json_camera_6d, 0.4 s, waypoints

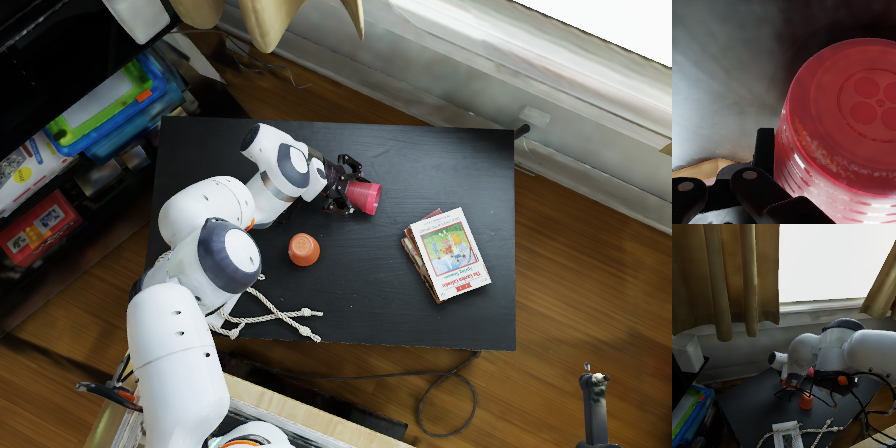R 65 -67 1496, 71 34 62, 29 -94 18, 69. Camera 1485, -2 -20 -98
{"arm": {"position": [0.065, -0.067, 1.496], "rotation": [-0.640, -0.045, 0.767, 0.286, -0.941, 0.183], "gripper": 0.069}}

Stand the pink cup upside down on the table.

{"arm": {"position": [0.056, -0.073, 1.464], "rotation": [-0.695, -0.082, 0.715, 0.298, -0.937, 0.182], "gripper": 0.028}}
